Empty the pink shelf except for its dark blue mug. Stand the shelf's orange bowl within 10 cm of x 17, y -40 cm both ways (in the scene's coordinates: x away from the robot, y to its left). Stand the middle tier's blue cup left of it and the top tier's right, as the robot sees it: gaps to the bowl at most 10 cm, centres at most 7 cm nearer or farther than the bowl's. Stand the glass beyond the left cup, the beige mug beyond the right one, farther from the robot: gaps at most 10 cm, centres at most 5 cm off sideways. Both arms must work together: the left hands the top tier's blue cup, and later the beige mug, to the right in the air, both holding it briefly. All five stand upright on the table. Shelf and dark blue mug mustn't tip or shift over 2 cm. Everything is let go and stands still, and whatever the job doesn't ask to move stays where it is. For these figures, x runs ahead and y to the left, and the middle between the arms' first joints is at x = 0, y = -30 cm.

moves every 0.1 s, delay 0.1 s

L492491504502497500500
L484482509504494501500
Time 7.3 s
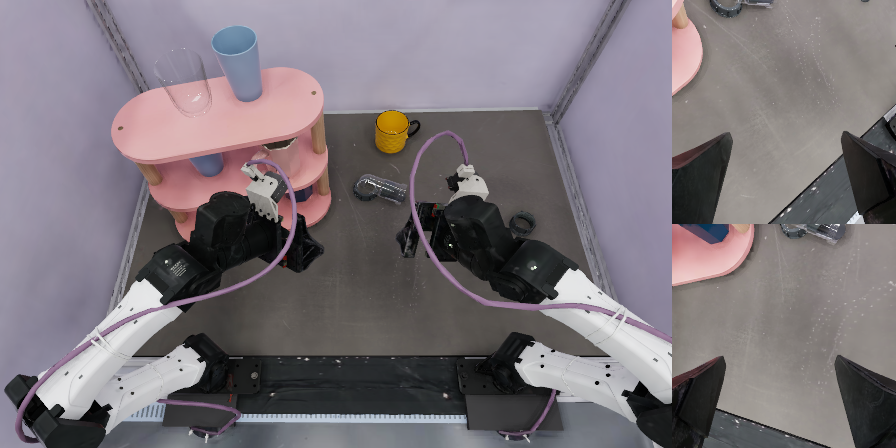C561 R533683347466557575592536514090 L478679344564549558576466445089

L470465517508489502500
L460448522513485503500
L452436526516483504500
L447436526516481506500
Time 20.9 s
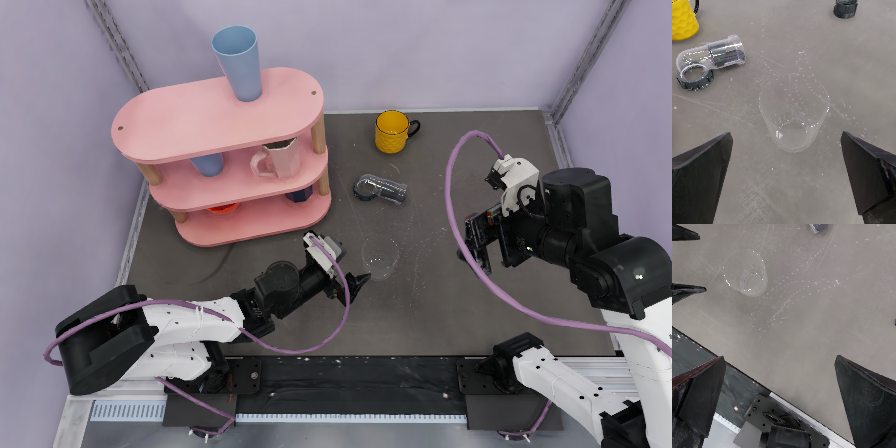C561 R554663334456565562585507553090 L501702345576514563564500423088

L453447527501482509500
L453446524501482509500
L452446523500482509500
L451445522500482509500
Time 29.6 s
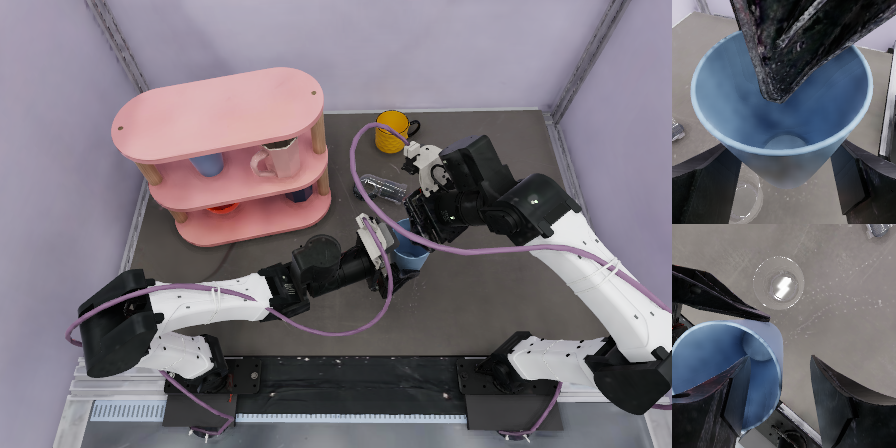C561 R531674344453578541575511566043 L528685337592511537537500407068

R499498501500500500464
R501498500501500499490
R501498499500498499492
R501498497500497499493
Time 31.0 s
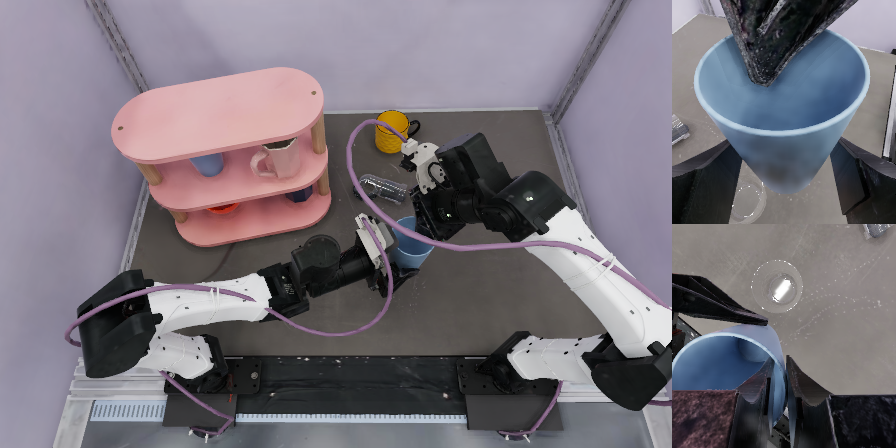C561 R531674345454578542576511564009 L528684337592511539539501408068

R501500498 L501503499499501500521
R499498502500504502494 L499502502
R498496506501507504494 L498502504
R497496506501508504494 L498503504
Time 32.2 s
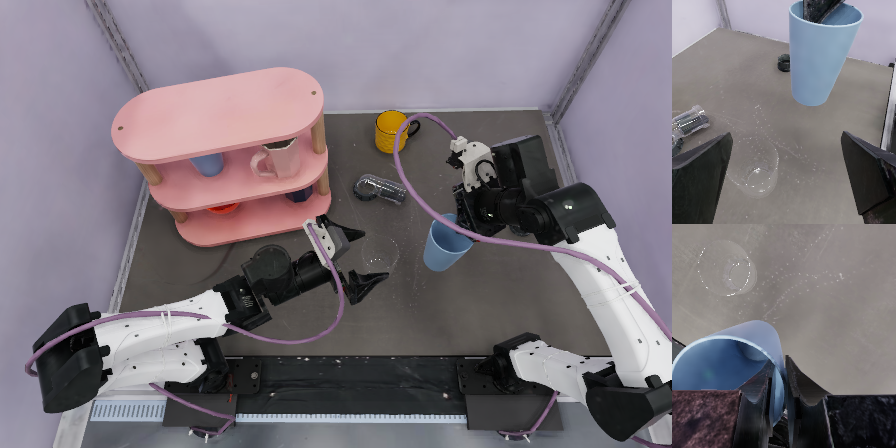C561 R552678347463578550586508551007 L508679337590499544544499410088

R562554471495523494494 L434503532505485491500
R557554474496524495494 L436499531506485491500
R553554475496524496494 L436497530507485491500
R544552479497521498494 L438496529507484492500
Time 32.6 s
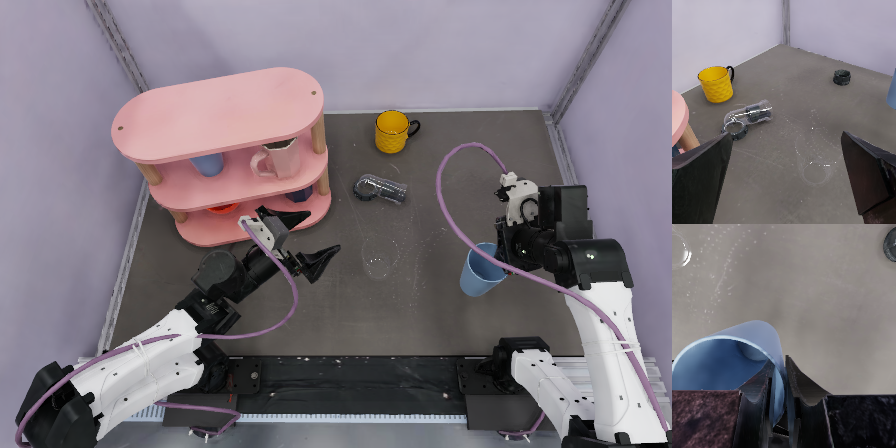C561 R572693337482581556597505524007 L484677350577486562563500422088

R536550483497518499494 L438496529507484493500
R522548490498510500494 L442497531506485494500
R512545494498504501494 L444496534505486495500
R504540499 L463501537502492496500
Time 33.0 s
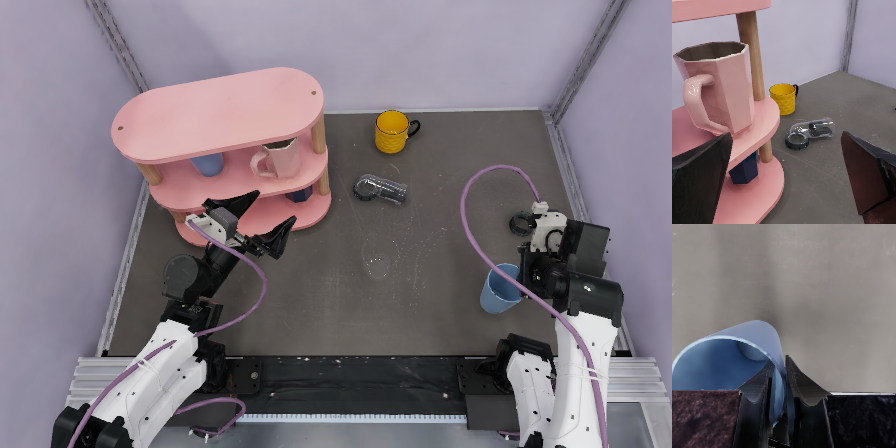C561 R584706331498582558600503500007 L462672361558472576580502440088

R501534501 L479504538500497497500
R499526502 L496503532
R498522502 L504494528504502498500
R498516500 L504487520506501499500
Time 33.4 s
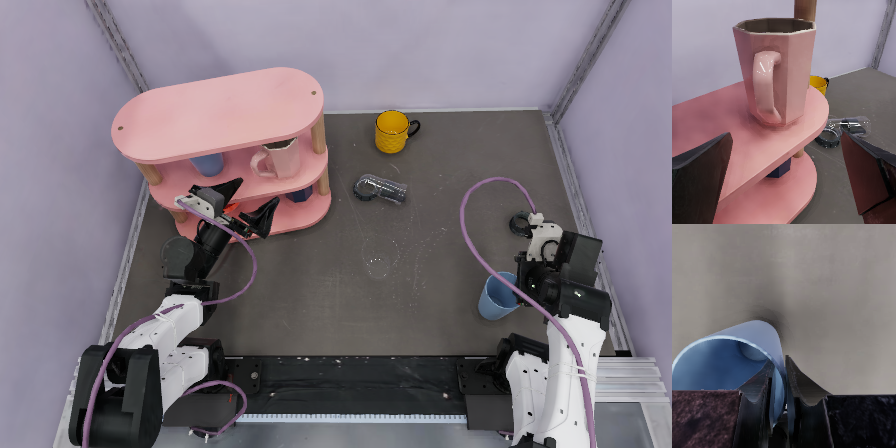C561 R585714331498582557600503500007 L454678374552476582584497446088

R498513499 L503487516506501499500
R498511498 L501492511503500499500
R497511498 L500497507
R497511497498498501494 L500500504
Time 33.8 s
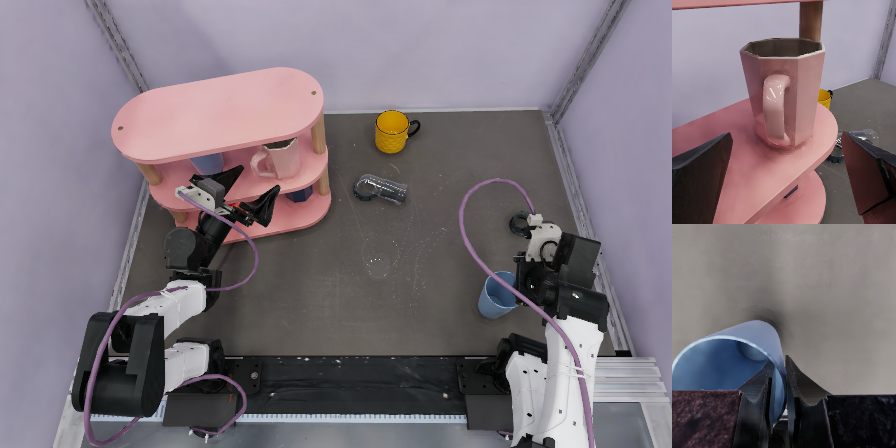C561 R586715332498581559600502500007 L455675378552471580584500445088

R497511496497498501494 L500501504
R497510496497499501494 L500503504
R498506498 L501503504
R498503499 L501504504
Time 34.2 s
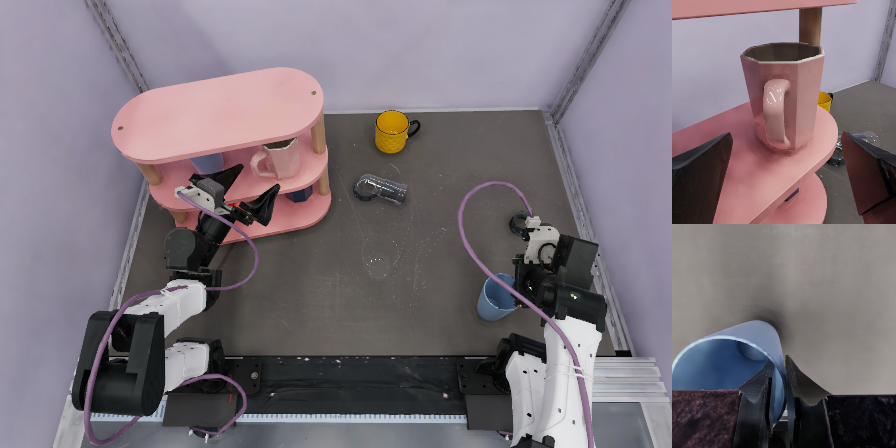C561 R585717331498582558600503500007 L455674378552470580584501445088

R499502499 L501503503
R499501500 L500503502
L500503501
L500502501
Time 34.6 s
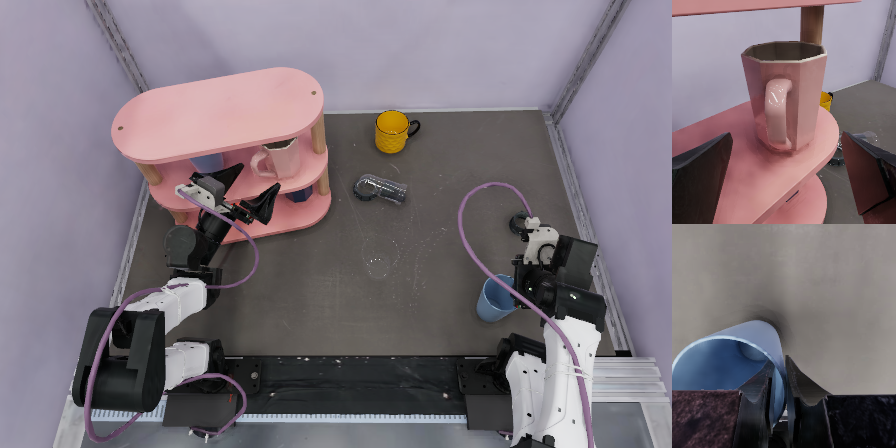C561 R585718331497582557600503500007 L455675379552470580584500445088

L500502500
L500502500
L500502500
hold
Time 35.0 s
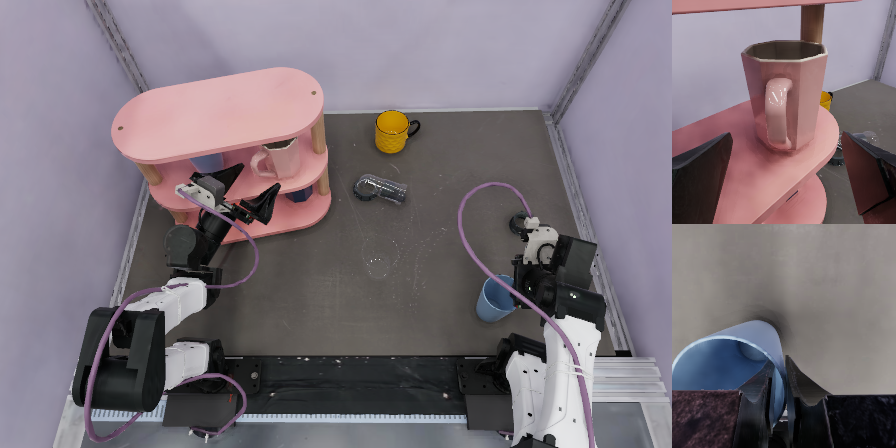C561 R585718331497582557600503501007 L455675379552471580584499445088

hold
hold
hold
hold
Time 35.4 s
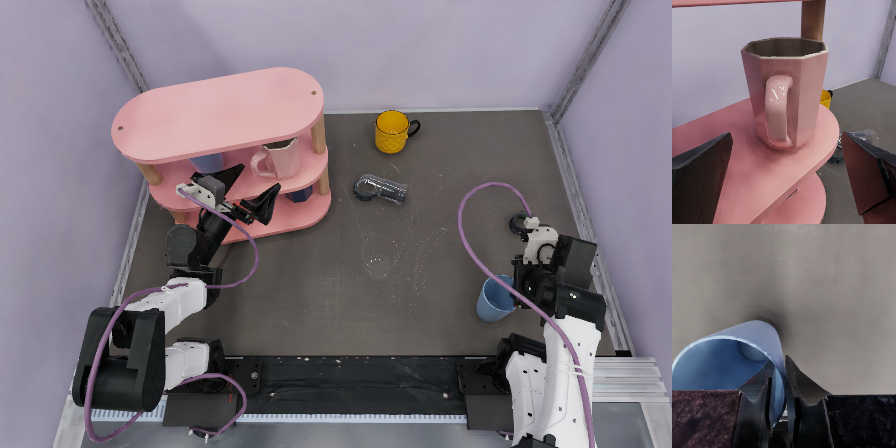C561 R585718331497582557600503501007 L455675379552471580584499445088

hold
R500500500500500500526 L504499506
R500500500500500500526 L509498513
R500500500500500500524 L513498520
L514498523
R500487499 L512498523502497500500
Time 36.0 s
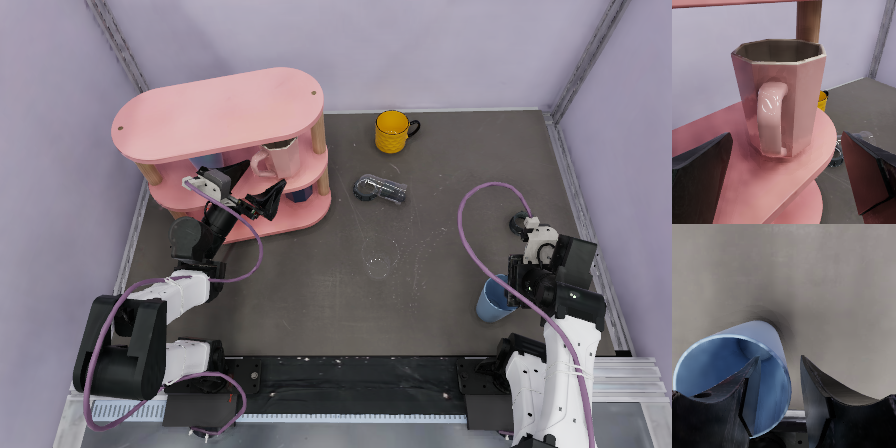C561 R585718331497582557600503501032 L458676382554473579582498443088

R500473499 L510497523504496500500
R500457499500500500505 L510497523504496501500
R500443500501500500505 L509498523505496501500
R499447498500500500514 L506497519505496501500
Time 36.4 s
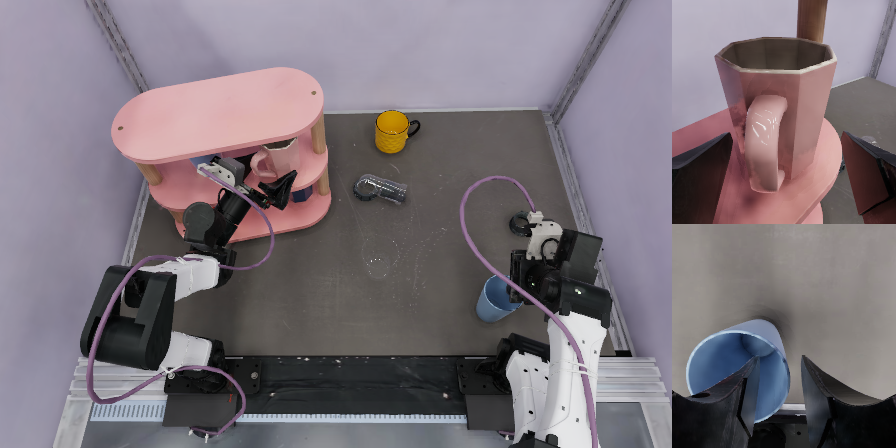C561 R585711332497582558600503501035 L463677389554474580582497443088

R498457494498500501511 L504496515505496500500
R497476491496499502508 L501495508505496500500
R497487490496500502500 L499492504505497500500
R497494492497499501500 L498493502505497500500
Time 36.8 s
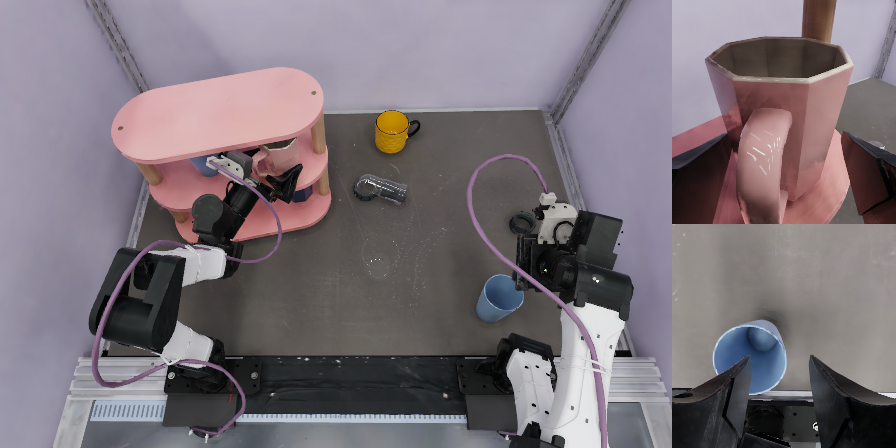C561 R586699333497581559600502501046 L465679393553474580583497444088

R498494494 L498493502504498500500
R499492496 L498494502504498501500
R500492497 L498495502504498501500
R500492498 L499496501503498501500
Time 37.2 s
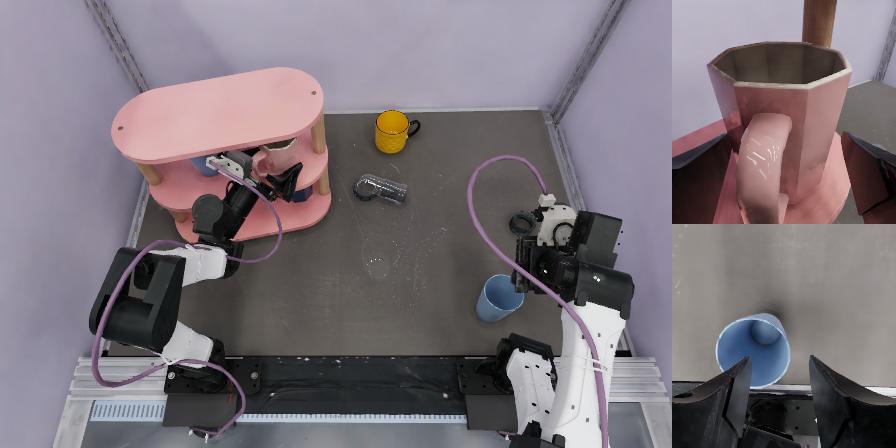C561 R585699331497582557600504501046 L465678394553473580583498445088

R500495499 L499498501
R500498499
hold
hold
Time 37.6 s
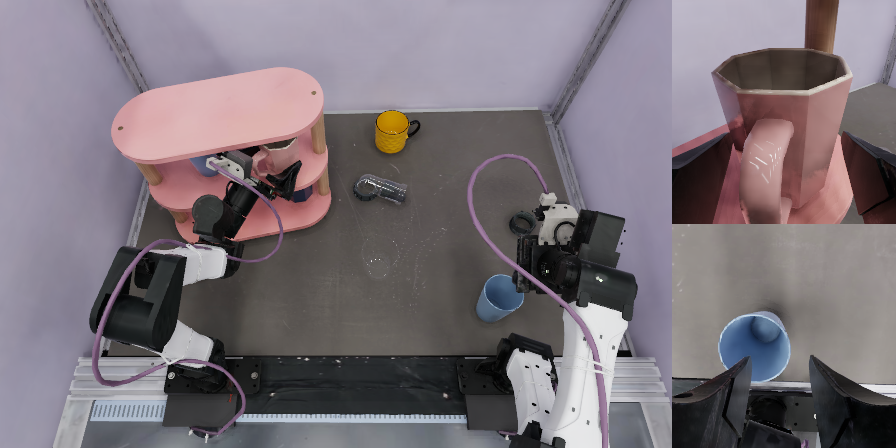C561 R585698331496582557600503502046 L465677394552471581584500446088

hold
hold
L501501500500500500460
L501501500500500500460
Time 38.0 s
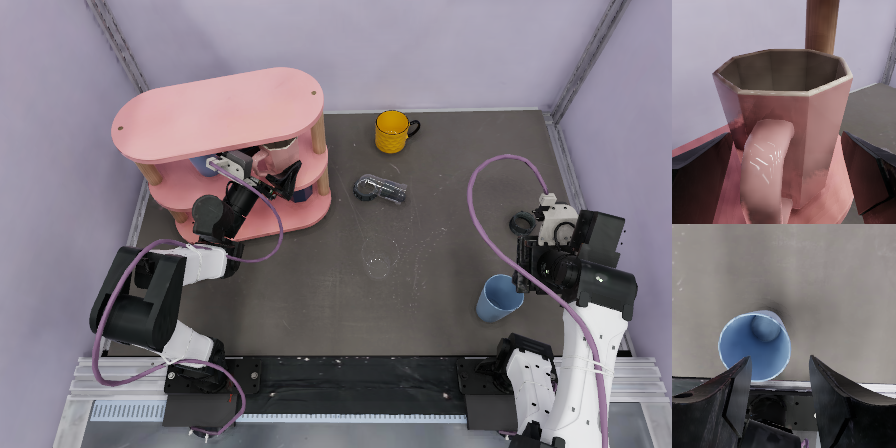C561 R585698331496582557600503502046 L465677394552471581584500446084

L501500500500500500460
L501501500500501500460
L501501499500501500460
L501501499500501500460
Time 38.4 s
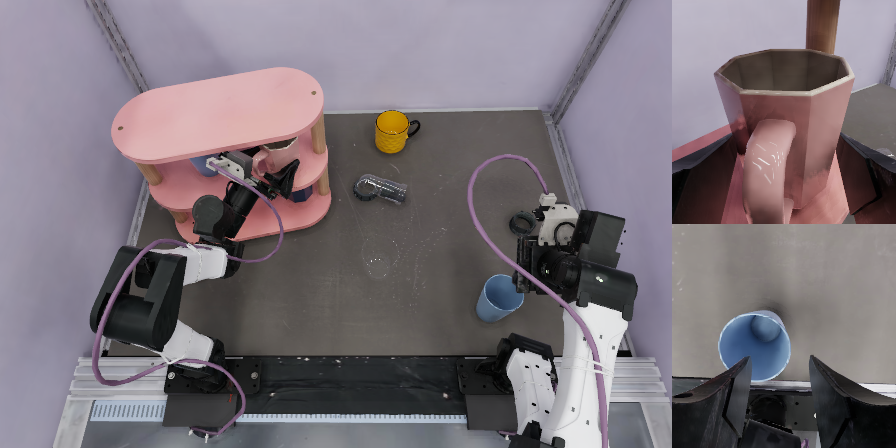C561 R585698331496582557600503502046 L465677394551471581584500446078

L502494495
L502487491
L505486477
L508485463
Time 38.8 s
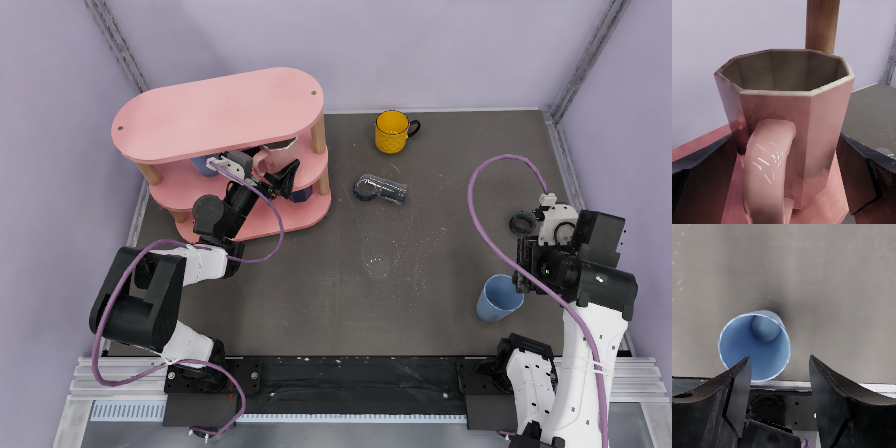C561 R585698331496582557600503502046 L465677393552472581584499446078

L510482446
L509479438503499499490
R492489502502498501500 L516485436504501498490
R484479503504495501500 L524492438504502497490
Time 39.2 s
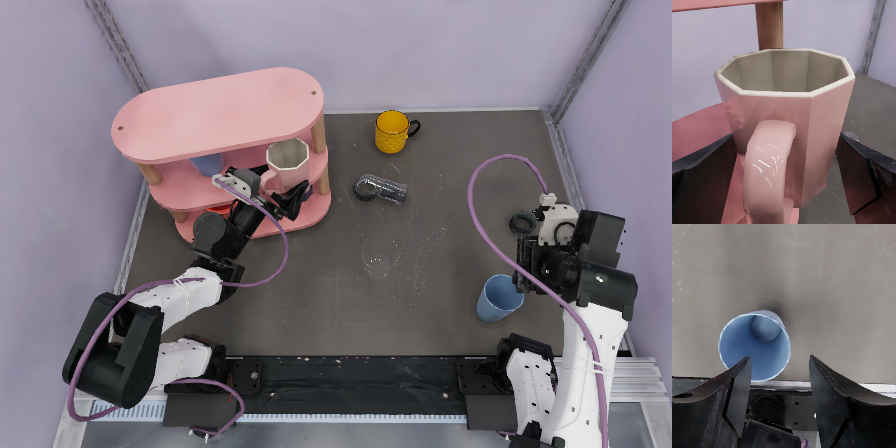C561 R585698331496582557600503502046 L471674377556475579581499442078

R472465504506490502500 L536503446503506497490
R464459502506488503500 L543510454502508499490
R463457499504490504500 L547505460503509498490
R464458498503491505500 L548497463505509496490
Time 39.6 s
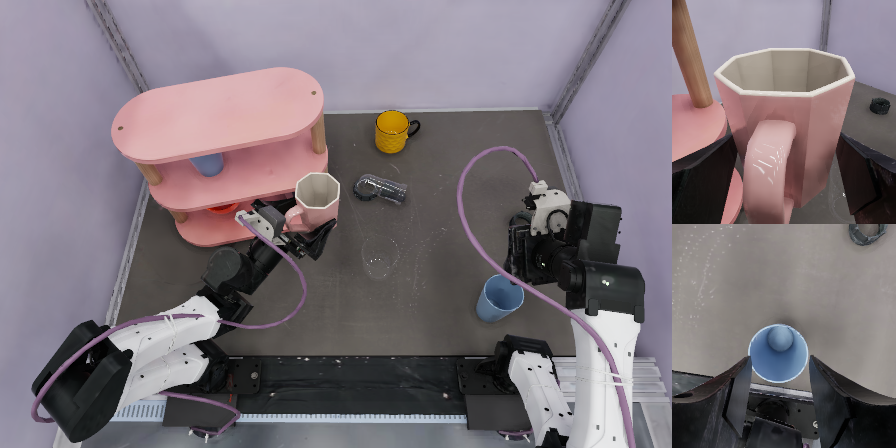C561 R576685334486576564598503518046 L487678358568478570572499431078

R466460497502493505500 L551487464507509493490
R467461498502494505500 L551477465508509490490
R467462498502494505500 L549466470509507487490
R467461499503494505500 L549455475509505484490
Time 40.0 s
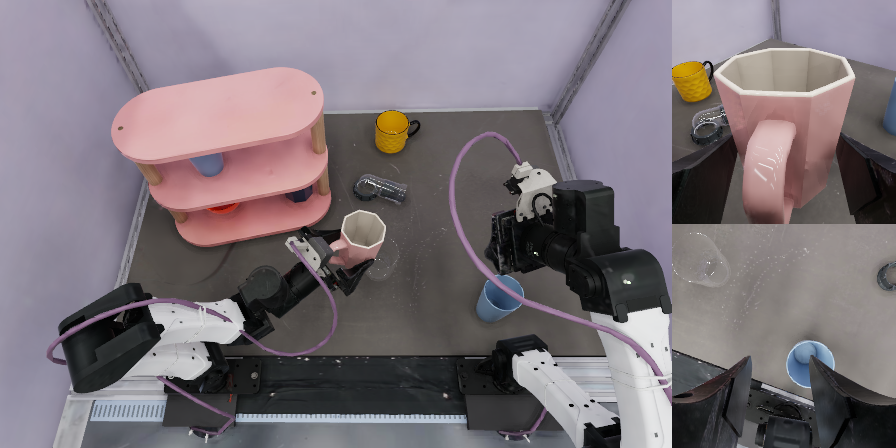C561 R563670334471570565593507535046 L506690344580488559559503420078

R465465501502495505500 L542449482509502482490
R463467501502495505500 L536451487508500482490
R464479502501498503500 L525455494507499483490
R466490503501500502500 L519458498506497484490
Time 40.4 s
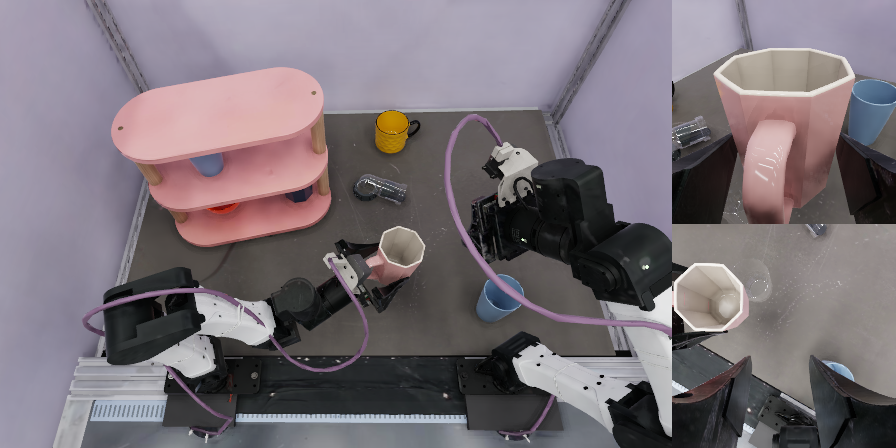C561 R549657334457565563587510549046 L522689335584485552553504415078

R476501503500504501500 L509459501505497485490
R483505506501507501500 L502459502505497485490
R492503508502509502500 L497459502505498485490
R498501507503508502500 L496461503504498485490
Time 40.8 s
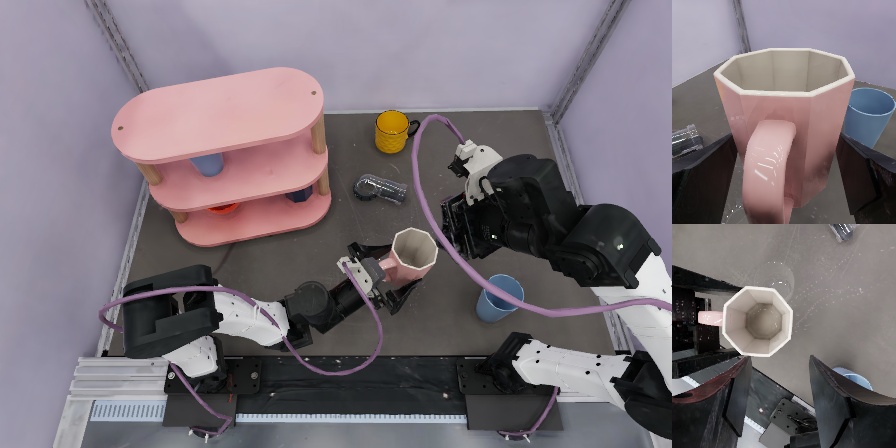C561 R539657334455567559584511553046 L526688335583484553554505416078

R501502506502507501500 L497462502504499486490
R502504505501505500500 L497463502504499486490
R501505504501504500500 L497465501504500487490
R501505503501504500500 L497469501503500488490
